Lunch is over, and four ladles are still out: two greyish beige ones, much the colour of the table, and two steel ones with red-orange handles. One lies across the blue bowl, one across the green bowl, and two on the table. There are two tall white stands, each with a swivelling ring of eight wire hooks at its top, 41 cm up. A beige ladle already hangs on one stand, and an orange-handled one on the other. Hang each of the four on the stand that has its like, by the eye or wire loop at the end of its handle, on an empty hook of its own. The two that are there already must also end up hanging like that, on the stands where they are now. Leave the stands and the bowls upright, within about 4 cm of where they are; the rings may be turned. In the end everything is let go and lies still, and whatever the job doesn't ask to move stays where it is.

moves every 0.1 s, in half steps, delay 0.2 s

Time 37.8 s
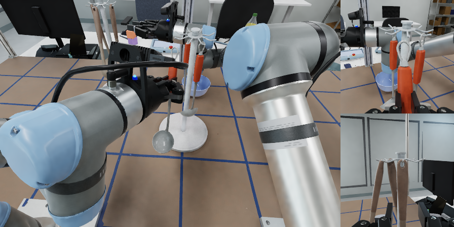C545 R461562434405498530530500595036 L503561342543530585590496456014

L506494506
L502496504
L502496502
hold
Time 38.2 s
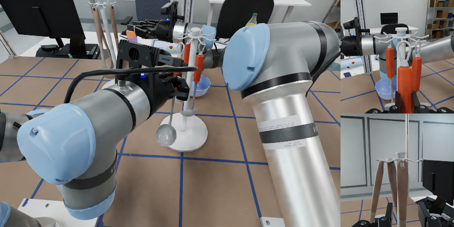C545 R461562434405498530530500595036 L506560344543527586589500455014

hold
hold
hold
hold
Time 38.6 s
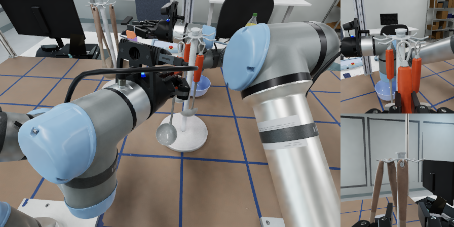C545 R461562434405498530530500595036 L506560344544526586589500455015

hold
L505500510502498500490
L510500519504498500490
L514502529506498498490
L519504533508498497490
L519506535508498497490
L517508535506498498490
L517510533506500498490
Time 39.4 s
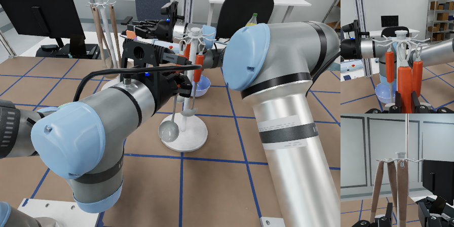C545 R461562434405498530530500595036 L507560347543524587590500456015

L515512531506500498490
L515512531508500497490
L515514531508500495490
L517514533512500495490
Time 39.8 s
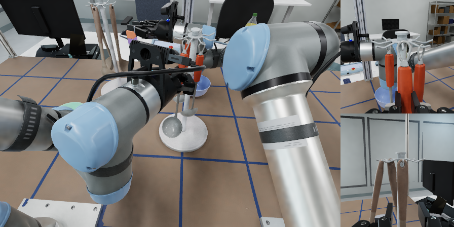C545 R461562434405498530530500595036 L510561351543521588590500456015

L517516533515500493490
L517516531517500493490
L514516529517500493490
L510514521513500493490
